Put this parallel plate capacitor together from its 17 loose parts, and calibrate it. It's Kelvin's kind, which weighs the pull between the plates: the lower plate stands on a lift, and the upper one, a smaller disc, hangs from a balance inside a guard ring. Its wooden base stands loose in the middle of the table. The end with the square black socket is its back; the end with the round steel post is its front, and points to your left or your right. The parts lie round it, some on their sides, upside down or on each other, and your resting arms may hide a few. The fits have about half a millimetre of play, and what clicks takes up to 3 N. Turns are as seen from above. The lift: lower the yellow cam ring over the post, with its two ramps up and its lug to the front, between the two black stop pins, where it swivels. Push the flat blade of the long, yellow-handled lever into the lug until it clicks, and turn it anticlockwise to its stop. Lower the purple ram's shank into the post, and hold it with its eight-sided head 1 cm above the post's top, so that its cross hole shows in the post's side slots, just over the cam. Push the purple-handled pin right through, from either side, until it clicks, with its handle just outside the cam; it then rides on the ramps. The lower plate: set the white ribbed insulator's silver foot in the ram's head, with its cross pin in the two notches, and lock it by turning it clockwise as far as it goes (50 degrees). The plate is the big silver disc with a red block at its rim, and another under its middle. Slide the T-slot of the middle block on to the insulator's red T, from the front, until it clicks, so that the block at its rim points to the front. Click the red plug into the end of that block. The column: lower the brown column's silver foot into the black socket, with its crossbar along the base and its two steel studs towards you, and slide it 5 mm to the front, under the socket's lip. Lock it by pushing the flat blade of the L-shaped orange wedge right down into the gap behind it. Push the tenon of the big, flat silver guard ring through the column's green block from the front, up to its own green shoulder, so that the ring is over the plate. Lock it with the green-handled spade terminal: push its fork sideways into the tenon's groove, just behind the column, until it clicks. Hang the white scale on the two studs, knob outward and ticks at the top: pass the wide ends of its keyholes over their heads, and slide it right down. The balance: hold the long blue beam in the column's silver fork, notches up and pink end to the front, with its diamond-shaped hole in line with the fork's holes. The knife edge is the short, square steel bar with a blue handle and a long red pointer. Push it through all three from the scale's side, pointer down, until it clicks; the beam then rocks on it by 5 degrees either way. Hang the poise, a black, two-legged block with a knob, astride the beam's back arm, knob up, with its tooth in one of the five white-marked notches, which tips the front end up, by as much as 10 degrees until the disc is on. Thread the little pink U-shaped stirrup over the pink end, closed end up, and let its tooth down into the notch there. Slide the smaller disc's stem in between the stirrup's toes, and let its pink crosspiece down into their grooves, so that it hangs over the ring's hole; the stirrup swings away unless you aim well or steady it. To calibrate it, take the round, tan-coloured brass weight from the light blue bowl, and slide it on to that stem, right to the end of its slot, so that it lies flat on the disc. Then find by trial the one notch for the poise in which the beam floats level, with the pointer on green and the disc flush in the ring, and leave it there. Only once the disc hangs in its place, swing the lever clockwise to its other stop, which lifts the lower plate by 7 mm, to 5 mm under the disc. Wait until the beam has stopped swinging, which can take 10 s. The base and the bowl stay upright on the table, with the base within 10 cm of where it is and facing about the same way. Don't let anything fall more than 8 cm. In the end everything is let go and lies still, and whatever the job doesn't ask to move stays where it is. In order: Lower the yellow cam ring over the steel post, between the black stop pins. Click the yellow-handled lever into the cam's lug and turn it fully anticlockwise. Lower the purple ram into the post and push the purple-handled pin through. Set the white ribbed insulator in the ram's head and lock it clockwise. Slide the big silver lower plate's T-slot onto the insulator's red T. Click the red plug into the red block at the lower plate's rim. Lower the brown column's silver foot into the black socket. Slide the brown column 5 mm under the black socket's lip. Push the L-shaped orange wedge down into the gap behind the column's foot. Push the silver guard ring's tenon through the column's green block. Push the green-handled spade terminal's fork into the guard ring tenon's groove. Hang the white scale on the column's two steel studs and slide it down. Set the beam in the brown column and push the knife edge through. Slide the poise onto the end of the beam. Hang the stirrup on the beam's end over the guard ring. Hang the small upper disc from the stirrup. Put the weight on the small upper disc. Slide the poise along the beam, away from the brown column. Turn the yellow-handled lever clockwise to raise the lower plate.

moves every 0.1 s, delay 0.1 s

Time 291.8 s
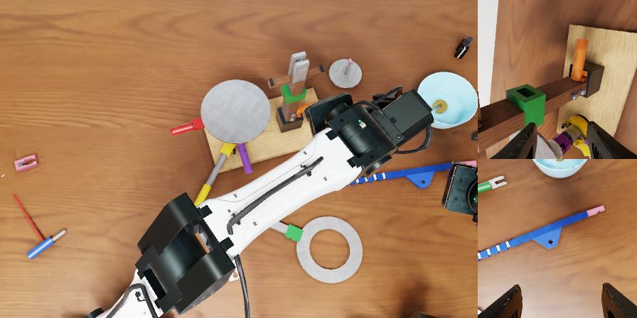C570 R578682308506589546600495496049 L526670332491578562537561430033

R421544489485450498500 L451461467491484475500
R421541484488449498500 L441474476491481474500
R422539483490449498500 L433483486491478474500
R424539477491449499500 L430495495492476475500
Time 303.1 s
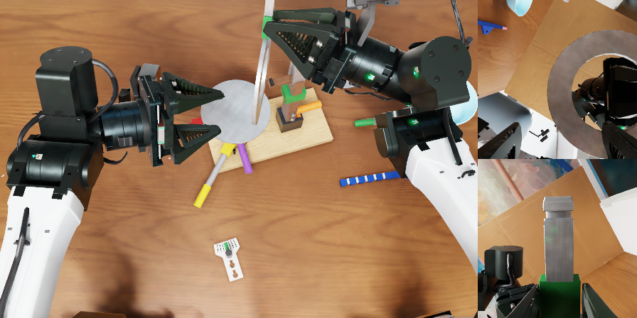C570 R505614338407480531517551585025 L493636321594523526509412546053

L515512506494497500500
L516517505493497500500
L516521505492497501500
L513521504492498501500
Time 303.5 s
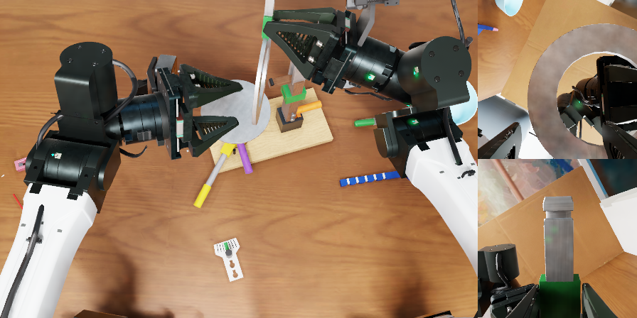C570 R505614338407480531517551585025 L499636323594522526508411545053

L510519504493498501500
L508518503494498501500
L508518502495498501500
L506517501495499501500
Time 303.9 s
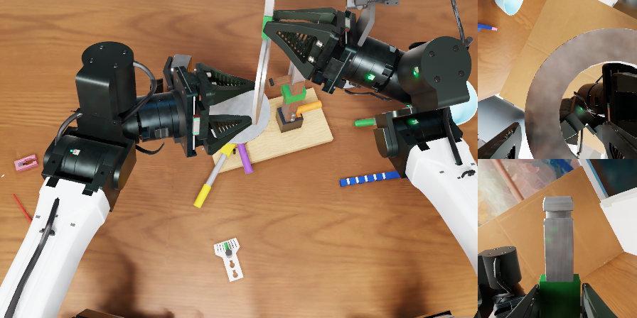C570 R506614338407480531517550585025 L504637324594522526508411546053

L505517500495499501500
L502515499495499501500
L500515499496499501500
L499515499496499501500
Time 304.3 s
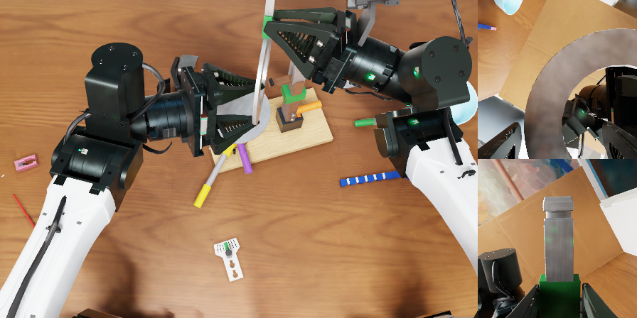C570 R506614338407480531517550585025 L505637324594522526508411546053

L498515499495499501500
L498515499495499501500
L498514499495499501500
L499511499497499501500
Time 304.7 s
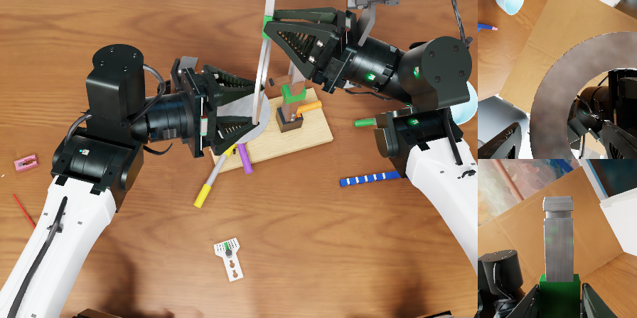C570 R506614338407480531517550585025 L505640324594523526508413548053

L499506500
L499504500
hold
hold
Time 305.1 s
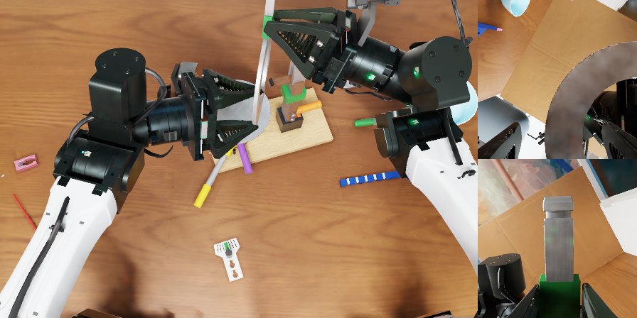C570 R506614338407480531517550585025 L505641324594524526508413549053

hold
hold
L500499499500500500460
L500499499500500500460
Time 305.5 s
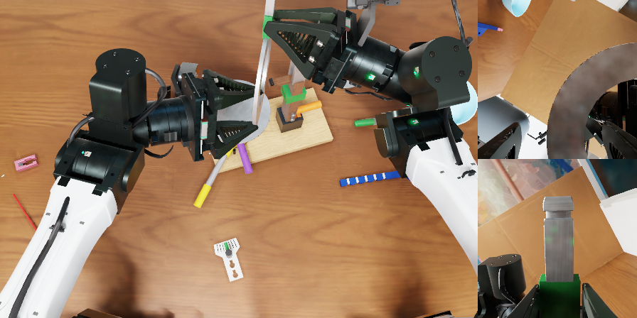C570 R505614338407480531517550585025 L505641324594524526508413549029

L500499500500500500469
L500500499500500500476
L500500499500500500476
L500500499500500500476
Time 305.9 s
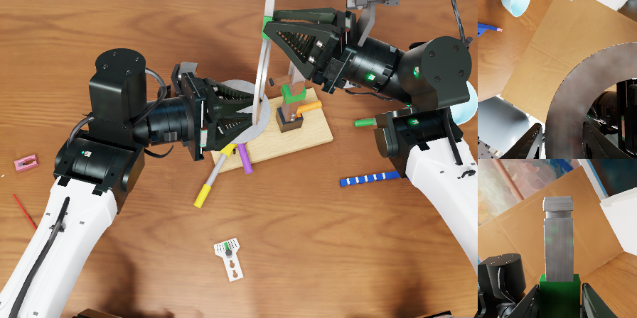C570 R505614338407480531517551585025 L505641324594524526508413549026

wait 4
R500500500500500500527
R500500500500500500527
R500500500500500500521
L500494500
L500493500
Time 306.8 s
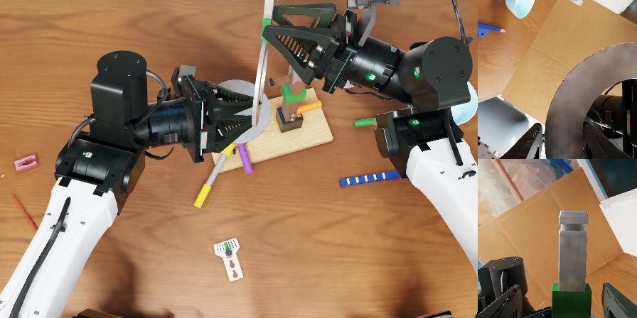C570 R506614338407479531517550585050 L504642324593525527508414551026

L501493500
L501493500
L500494500
L500494500
L501494500
L501494500
L500494500
L500495499
L500497499
hold
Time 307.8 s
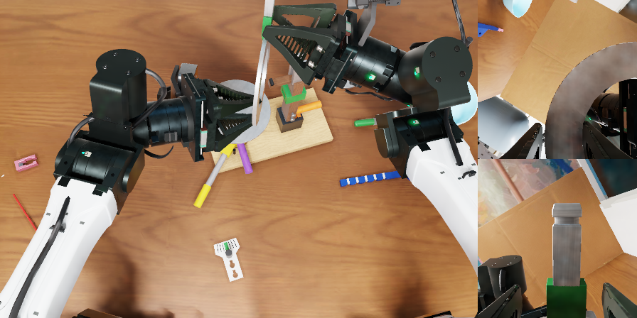C570 R506614338407479531517550585050 L504641324593524526508414550026

hold
R502501498
R504502496499498500500
R510503494500499500500 L494493503507495505490
R517506493 L488486506514490509490
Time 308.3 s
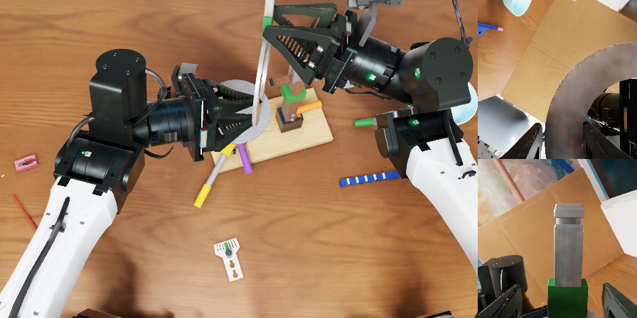C570 R507613337407478530517549586050 L504641323593525528509413549026

R522514496501503499500 L473477505525483519490
R523519498502507498500 L461472504532478527490
R515533502505514496500 L446483498533476539490
R509542506510521494500 L435497495532475548490
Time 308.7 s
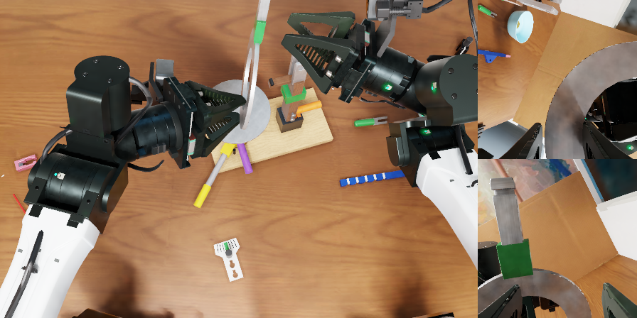C570 R512618336409479535522548585050 L495633319581536546522408532026

R503558508514528488493 L430522494524479555490
R500569509516533482493 L429539495516483559490
R500576505517533474492 L434555498506489560490
R504579504516532468495 L437563500500493560490
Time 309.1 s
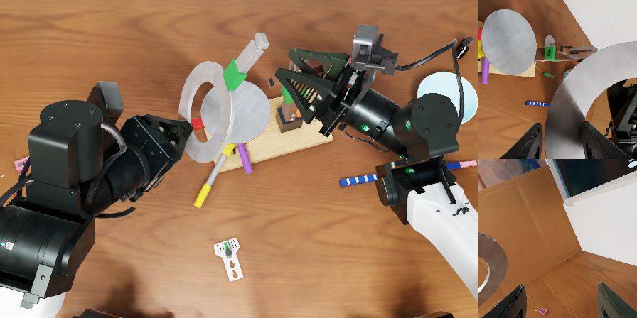C570 R511643335419491557552532579041 L475643313542564565568431524026

R509578501514528463493 L446569509494497557490
R511576499513524460495 L453577514488499555490
R514571497511518458493 L466573526486500548490
R514569495508514458495 L476566532486500541490
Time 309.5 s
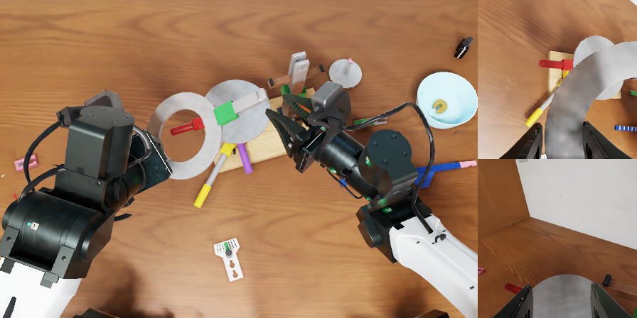C570 R511668333432516572573502569032 L465663318508582557593473526026

R514560494506510462500 L487551538490499531490
R512553493504506466500 L495541540493498523490
R510542494501504474500 L500528537497497516490
R507535494499502481500 L504519534499497511490
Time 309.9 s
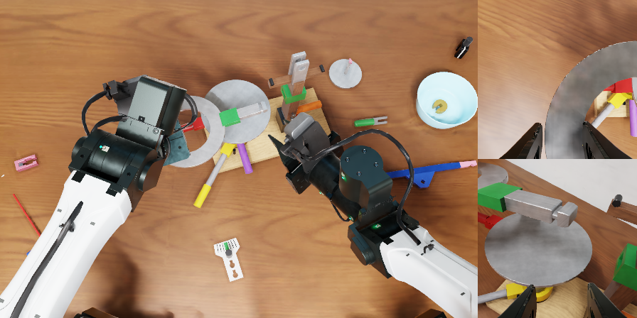C570 R513681330443532575573478565031 L467676331493586550596493526026

R506526495498501488500 L505516524500496508490
R505522496498500492500 L506516518500496507490
R504518496498500494500 L505516510500496506490
R503517496497500495500 L504515507501496505490
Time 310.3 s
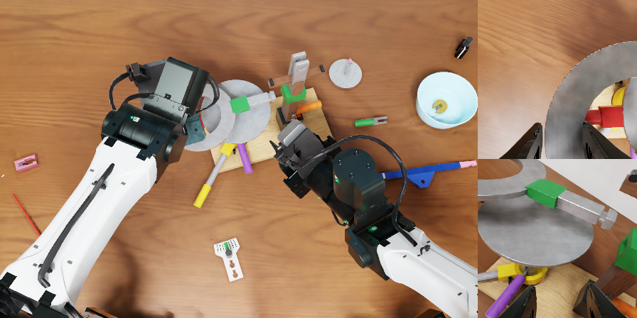C570 R514683330445535576572474565031 L470679336491586549597497524026

R503516496497500496500 L501512505501496504490
R503516496497500497500 L498512503500496504490
R502514496497500497500 L495512501499495504490
R501508498 L495512501499495505490
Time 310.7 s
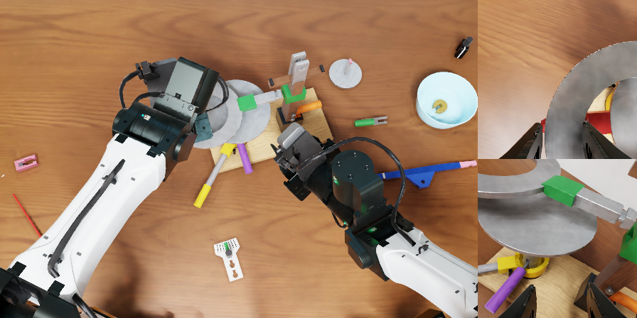C570 R515687329446538575571474565031 L472680337491586551597496524026

R500502499 L495511500499495504490
L494511500499495504490
L494510501499495504490
L494510501499495504490
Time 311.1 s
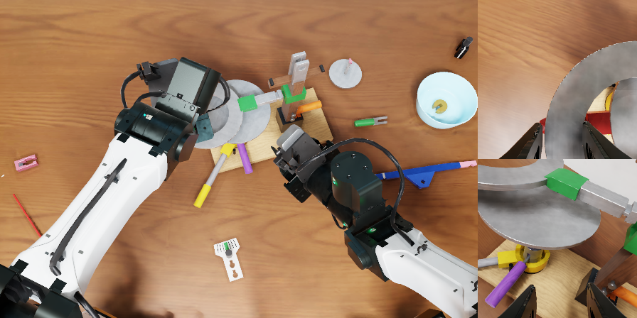C570 R515687329446539575571473565031 L472681337490586550597497525026

L495508500499496504490
L496505500500498503490
L497502499
L498502499
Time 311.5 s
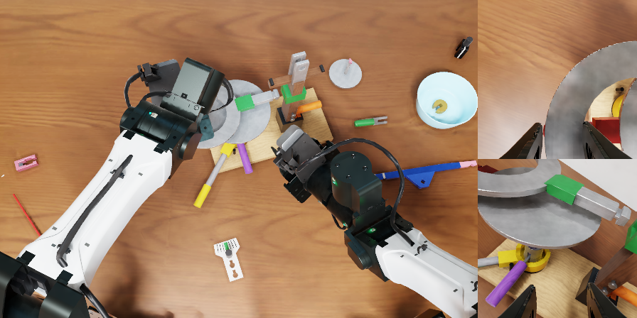C570 R515687329446539575571473565031 L471682337486585550596499528026

L499503498
L499503498
L500503498
L500503498
L500503498
L500503498
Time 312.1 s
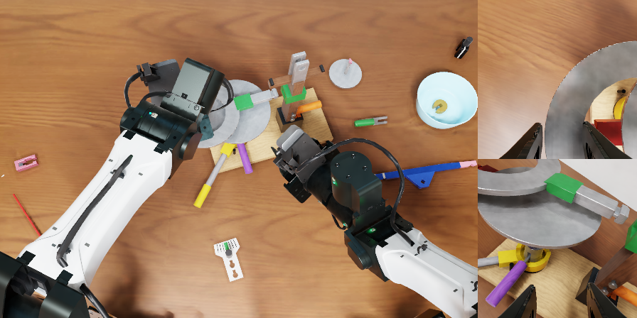C570 R515687329446539575571473565031 L471682337486585550596500528026

L500502499
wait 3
L502499502499501500490
L503498503499502501490
L504497504
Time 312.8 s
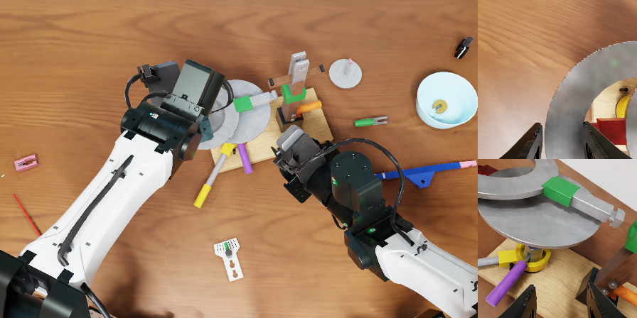C570 R515687329446539575571473565031 L471684337485586549596501528026

L505494504
L505491505
L504490505
L503490505
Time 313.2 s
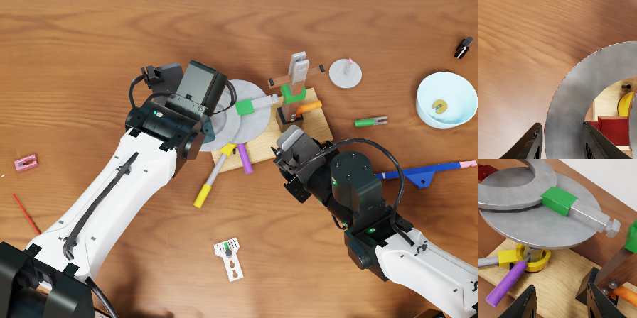C570 R515687329446539575571473565031 L472684337485586548596502527026

L503490505
L503490505
L502490505
L502492504
L501495502
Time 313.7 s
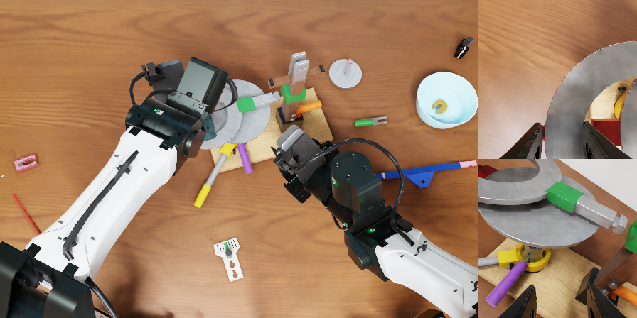C570 R515687329446539575571473565031 L472682338486586549596501527026

L500498501
hold
hold
hold
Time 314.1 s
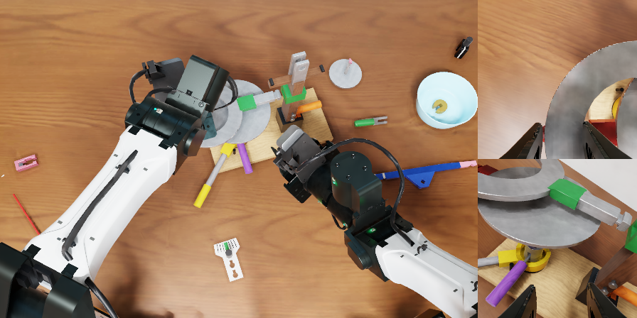C570 R515687329446539575571473565031 L472682338486586549597501526026

L501499501
hold
L501500500
L501501500
L502501500
L502501500
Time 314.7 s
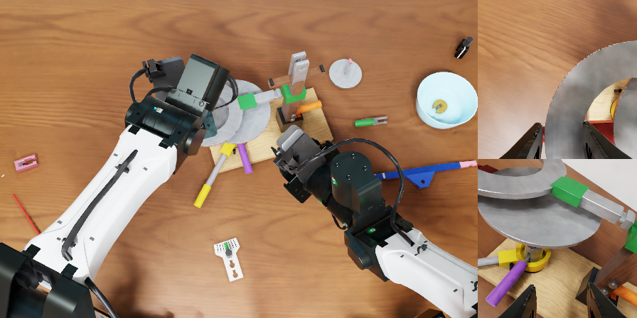C570 R515687329446539575571473565031 L473682338486586549597501526026

L502500500
hold
L501499500
L501499501
hold
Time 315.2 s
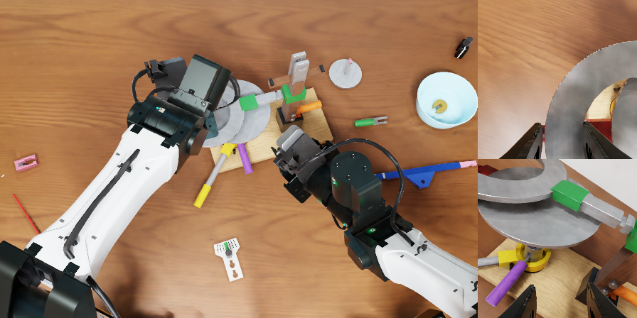C570 R515687329446539575571473565031 L473682338486586549597501525026

L501499501
L501500500
L502500500
L502500501
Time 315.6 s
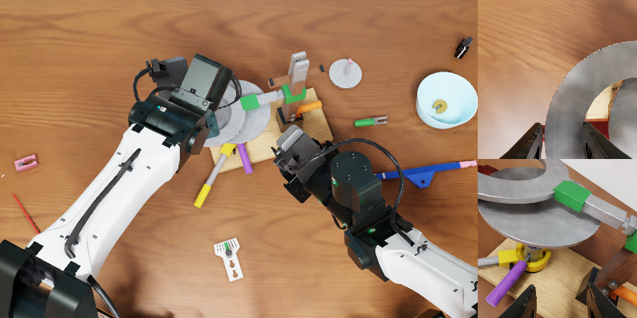C570 R515687329446539575571473565031 L474682338486586549597501525026

hold
L502499501
L502499501
L502499501
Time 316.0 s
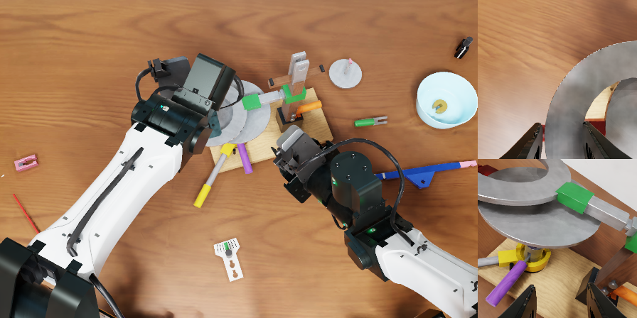C570 R515687329446539575571473565031 L474682338486586549597501525026

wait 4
L501500501500500500490
L502500501
L506500502
L509500503
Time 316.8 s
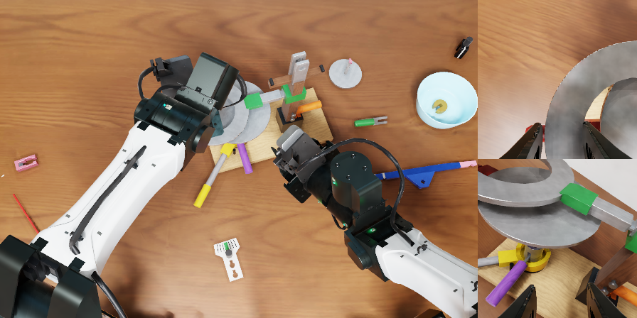C570 R515687329446539575571473565031 L475682339486586549597502525026

L511500503
L511500503
L511500503
L512500503
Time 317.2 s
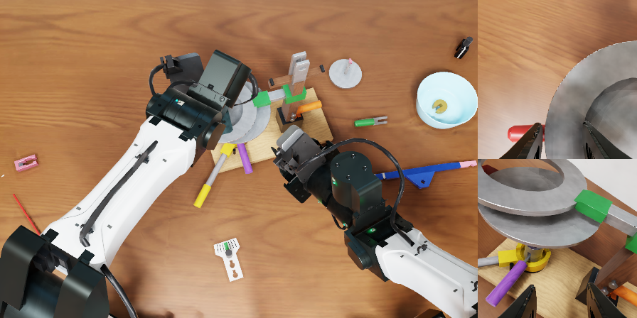C570 R515687329446539575571473565031 L480682340486586549597502525026

L508500502
L507501502
L506500502
L507500502
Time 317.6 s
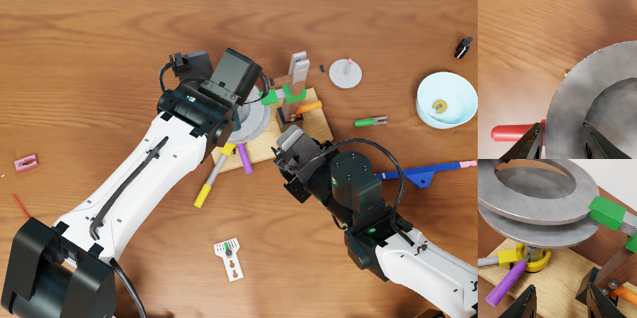C570 R515687329446539575571473565031 L483682341486586549597502525026

L507500502
L508500502
L508500502
L505500502
